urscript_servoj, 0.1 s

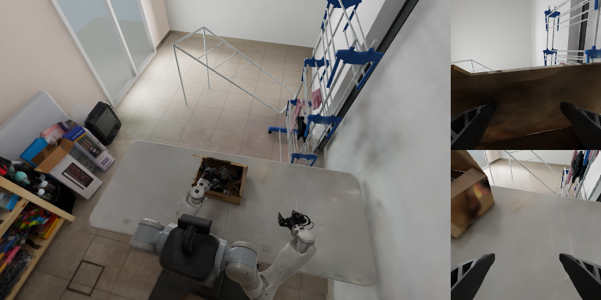R joints -104 -71 139 -112 -13 38 79, 352 -412 172, 74 30 -60, 37 -93 -1, 82. L joints 89 -89 -70 -114 3 28 7, 534 51 277, 98 -21 -6, -21 -98 -6, 82. Camera -139 -166 1412, 56 14 -82, 24 -97 0
servoj([-1.8180, -1.2336, 2.4315, -1.9626, -0.2301, 0.6662, 1.3703]) # right
rq_move(0) # right
servoj([1.5544, -1.5550, -1.2165, -1.9947, 0.0500, 0.4895, 0.1280]) # left
rq_move(0) # left

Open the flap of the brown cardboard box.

servoj([1.5038, -1.5756, -1.2241, -1.9619, 0.0472, 0.5177, 0.1269]) # left
